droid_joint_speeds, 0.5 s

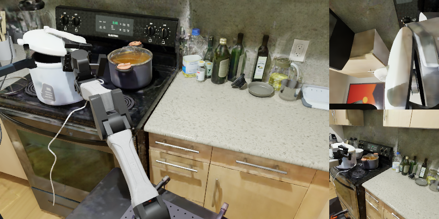R joints 58 150 134 29 6 103, 367 641 780, 60 76 24, -6 33 -94, 74. Camera -316 -201 1189, 71 40 -58, 49 -87 0

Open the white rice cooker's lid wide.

[-0.08, 0.04, 0.29, -0.24, -0.01, 0.00, 0.00]
